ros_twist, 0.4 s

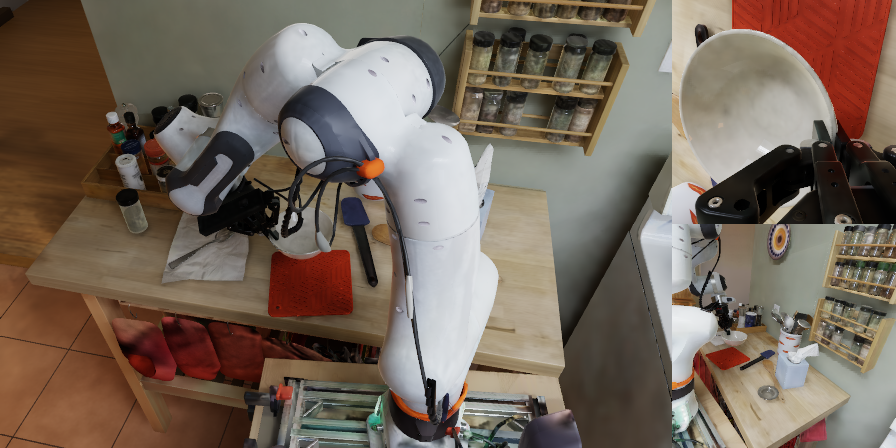R 343 314 115, 6 -46 -88, -15 87 -47, 7. Camera -449 115 964, 70 5 -71, 8 -100 0

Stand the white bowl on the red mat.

twist: {linear: {x: -0.040, y: -0.017, z: -0.082}, angular: {x: 0.00, y: 0.00, z: -0.09}}
gripper: {position: 0.000}
